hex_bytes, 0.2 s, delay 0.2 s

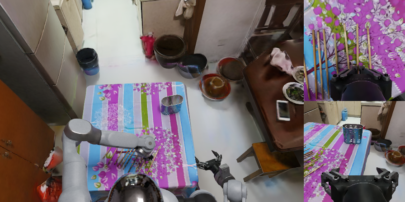R 287 1202 343, -26 60 76, 95 -1 32, 102. L -38 1372 353, 0 100 0, 87 0 -49, 6. Camera 1408, 0 87 49, 100 0 0

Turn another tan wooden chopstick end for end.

8008008008008008000007B378E7EB80D803AEAF92
